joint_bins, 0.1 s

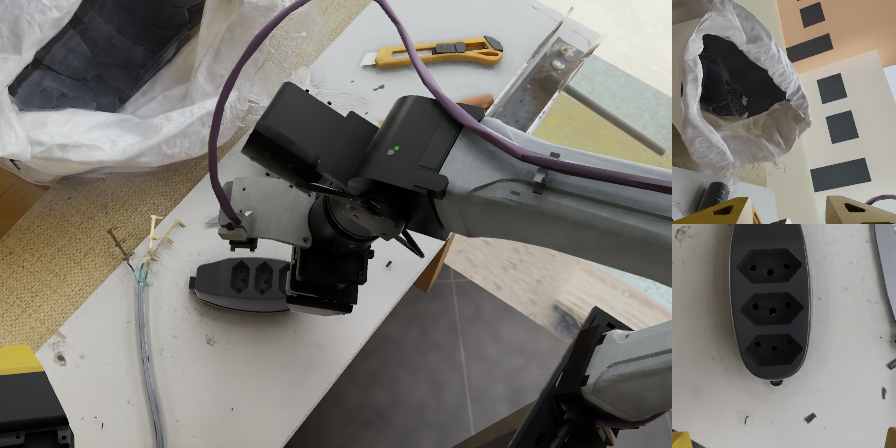R joints 8 82 60 -51 -6 -23, 300 -171 109, 29 15 -95, 53 -85 3, 71. L joints -15 71 44 21 27 -68, 369 55 271, 74 -66 -11, -14 -31 94, 27. Camera 144 0 751, 22 -30 -93, -81 -59 0

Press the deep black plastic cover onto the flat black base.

127 127 129 126 128 127 194 128 128 128 128 128 128 76
